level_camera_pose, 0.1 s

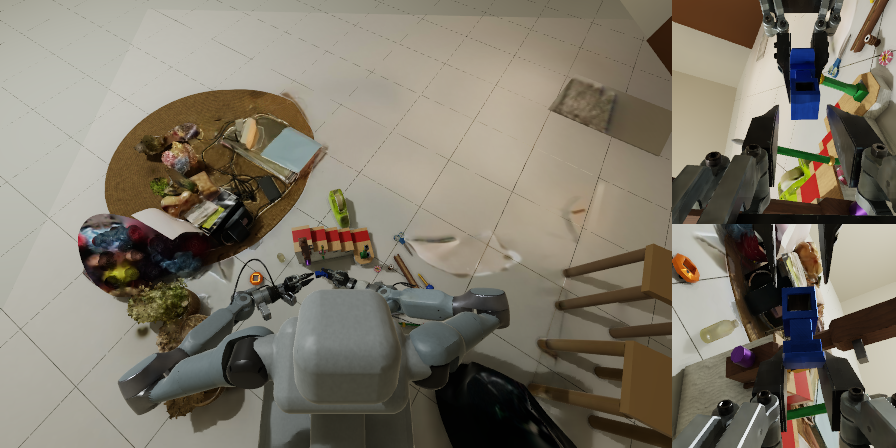R -35 1154 289, -86 22 46, 0 -90 43, 20. L -84 1139 261, 87 21 45, 0 90 -43, 32. Camera 1453, 2 91 41, 100 -2 0
R491789322414522546500410543020 L479785315587521545500590457032

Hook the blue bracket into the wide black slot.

R491789322414522546500410543000 L475784313587522545500590457032
